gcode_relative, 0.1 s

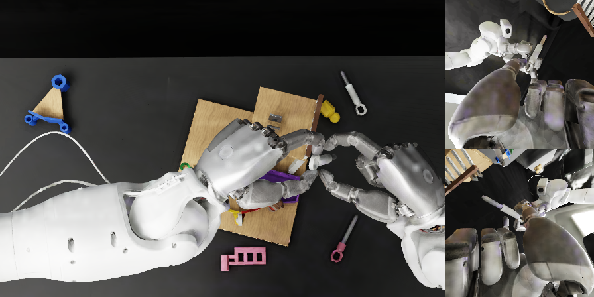R 392 -118 317, 27 85 -45, -94 15 -30, 28, tips -49 -76 196, -45 -111 196, -26 -77 96, -8 -80 90, 10 -86 79. L 384 -94 342, 7 -87 -49, 94 -11 33, 18, tips -45 82 192, -44 108 192, -25 79 99, -6 81 93, 14 87 84. Camera 260 33 1030, 20 0 -98, 2 -100 0

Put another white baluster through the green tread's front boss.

T1 G91 G1 X0.1 Y-0.5 Z2.7 A0.1 B-0.3 C0.1 S38.9
T1 M100 (thumb) -0.5 1.0 0.3
T1 M100 (index) -0.5 -1.2 0.3
T2 G91 G1 X0.0 Y0.0 Z0.0 A0.0 B0.0 C0.0 S0.0
